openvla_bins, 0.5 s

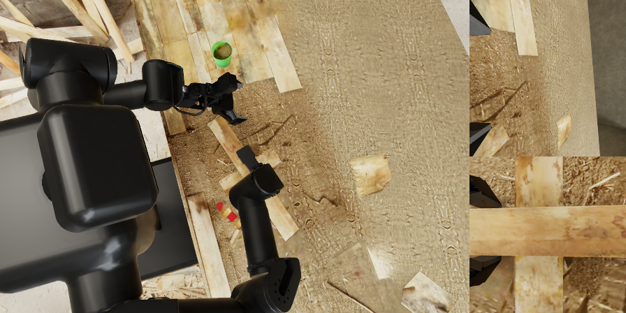R 90 109 1058, 0 20 98, 84 -53 11, 64. L 39 -173 966, 81 1 59, 12 98 -18, 107. Camera 1064, 0 -20 -98

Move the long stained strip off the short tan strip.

128 127 127 129 128 128 121 128 128 128 128 128 128 255
